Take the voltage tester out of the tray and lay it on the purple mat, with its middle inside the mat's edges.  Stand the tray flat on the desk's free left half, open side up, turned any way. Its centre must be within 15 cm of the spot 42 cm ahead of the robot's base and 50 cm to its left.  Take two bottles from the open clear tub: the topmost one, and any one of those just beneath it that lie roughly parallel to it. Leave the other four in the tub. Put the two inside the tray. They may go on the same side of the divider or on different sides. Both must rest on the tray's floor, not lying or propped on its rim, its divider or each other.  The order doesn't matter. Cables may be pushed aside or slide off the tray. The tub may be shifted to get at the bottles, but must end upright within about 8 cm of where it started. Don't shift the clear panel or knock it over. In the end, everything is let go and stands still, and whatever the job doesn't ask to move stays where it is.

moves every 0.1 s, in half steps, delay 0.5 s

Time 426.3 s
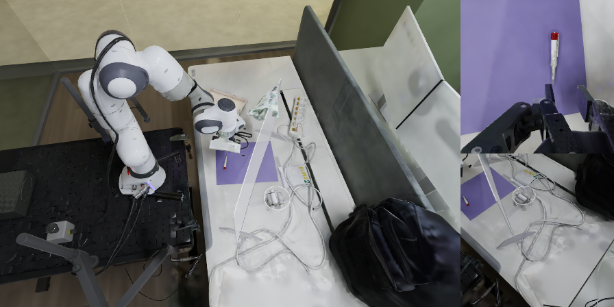C558 R496764419498600505401497517031e420616392

R535334464498534493500
R544338455495538494500
R555344444490542493500
R564350435488546496500
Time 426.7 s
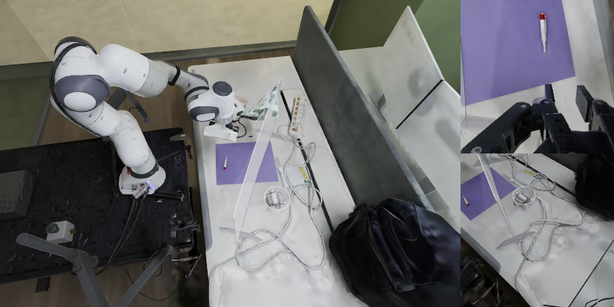C558 R494740422500599513403497524031e398614380

R573360422484550498500
R582368414481552498500
R592378404477554500500
R601388398476556502500
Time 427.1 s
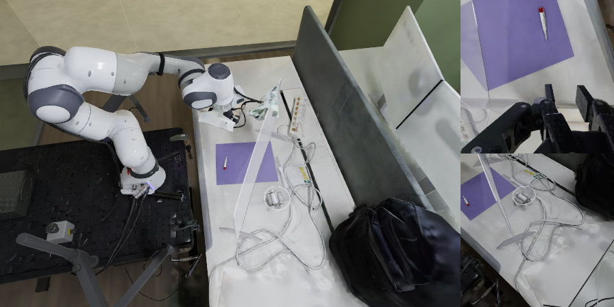C558 R496716419504599516407498537031e384617374

R605414404478554506500
R606438409480548507500
R605456414480544510500
R588476433482534507500
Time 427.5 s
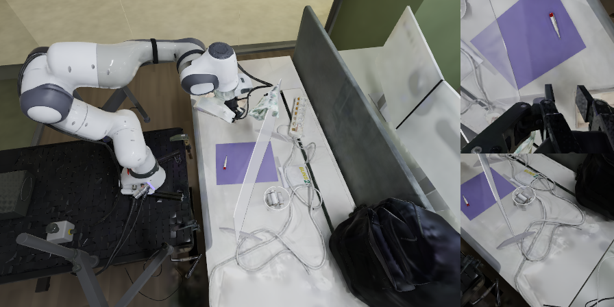C558 R502695410508599511417500556031e381617375

R590486430484532508500
R594494425486534509500
R599498414486536509500
R588500426487530508500
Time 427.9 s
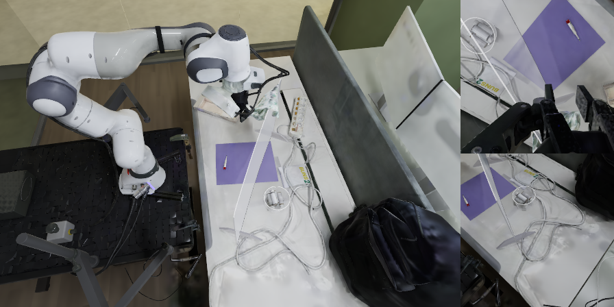C558 R512680398508600504432503573031e387616379

R591514426490528507500
R594526425490526507500
R598534419491528508500
R584532431491524508500
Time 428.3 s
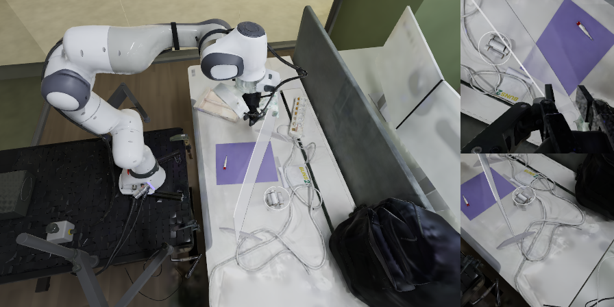C558 R520677391505600499442504581031e397614383

R585542434492522507500
R586552439494522508500
R590560437497522508500
R578552446498520506500
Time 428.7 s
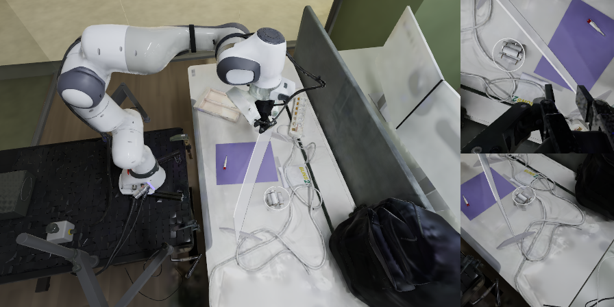C558 R529678383502600497451503587031e407614384

R575562446498520506500
R574570445499518504500
R575580444499520504500
R568570449499518502500
